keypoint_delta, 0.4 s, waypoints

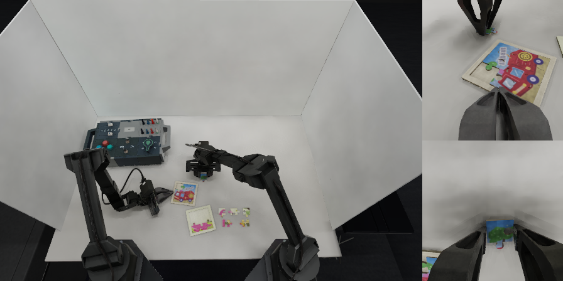R -19 1005 487, 0 100 0, 100 0 1, 27. L -162 1004 404, 85 37 38, 41 0 -91, 0. Camera 1018, 1 83 56, 100 -2 0

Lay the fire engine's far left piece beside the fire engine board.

R506504502505500499495499498 L502507497497509497497509497
